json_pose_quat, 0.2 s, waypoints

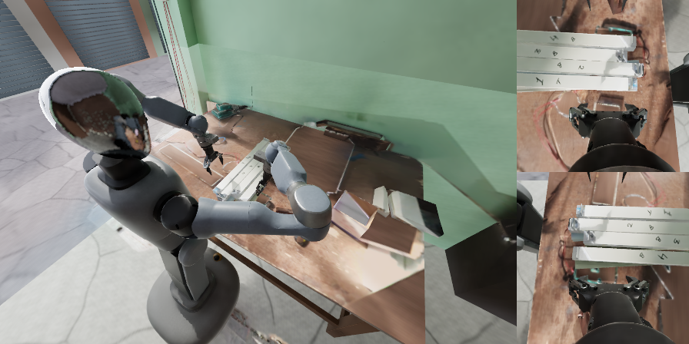R 420 -214 100, -1 22 -98, 100 4 0, 103. L 405 93 99, 0 -22 -98, -100 -4 0, 103. Camera -119 -527 874, 59 37 -72, 53 -85 0
{"right": {"position": [0.420, -0.214, 0.100], "rotation": [0.080, -0.689, -0.716, -0.075], "gripper": 0.103}, "left": {"position": [0.405, 0.093, 0.099], "rotation": [0.077, 0.716, -0.690, 0.076], "gripper": 0.103}}

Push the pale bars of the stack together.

{"right": {"position": [0.420, -0.214, 0.085], "rotation": [0.079, -0.688, -0.718, -0.075]}, "left": {"position": [0.408, 0.089, 0.084], "rotation": [0.075, 0.716, -0.690, 0.075]}}
